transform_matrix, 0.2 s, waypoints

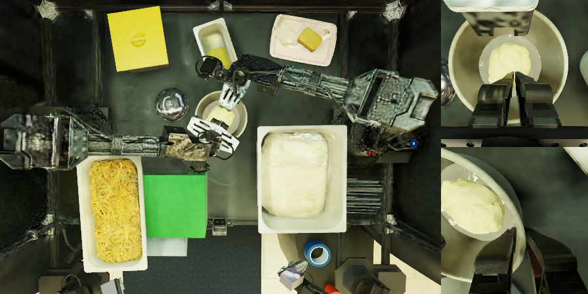R 124 -42 68, -20 9 -98, 86 -46 -22, 7. L 38 0 86, 31 -18 -93, -47 -88 1, 0. Camera 0 -1 871, -5 0 -100, 0 -100 0
right matrix: 0.472 0.859 -0.199 0.124 0.881 -0.464 0.089 -0.042 -0.015 -0.217 -0.976 0.068; gripper: 0.007
left matrix: 0.825 -0.472 0.312 0.038 -0.438 -0.882 -0.176 0.000 0.358 0.008 -0.934 0.086; gripper: 0.000

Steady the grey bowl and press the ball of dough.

right matrix: 0.473 0.858 -0.198 0.124 0.881 -0.467 0.081 -0.043 -0.023 -0.213 -0.977 0.065; gripper: 0.000
left matrix: 0.831 -0.458 0.317 0.051 -0.432 -0.889 -0.153 0.001 0.352 -0.009 -0.936 0.051
